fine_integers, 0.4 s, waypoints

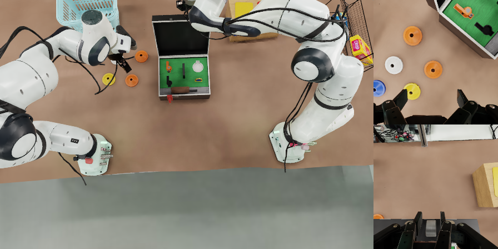R 567 -45 311, 34 -2 -94, -2 -100 2, 36. L 363 308 214, 0 0 -100, -79 -61 0, 89. Camera -156 16 1217, 20 0 -98, -6 -100 -1
56702,-4452,31121,30759,-319,5327,3619,36288,30834,21448,-28183,13854,7,8940

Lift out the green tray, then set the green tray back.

56072,-4569,33267,30854,-541,5433,3621,36319,30846,21423,-28183,13854,7,8940
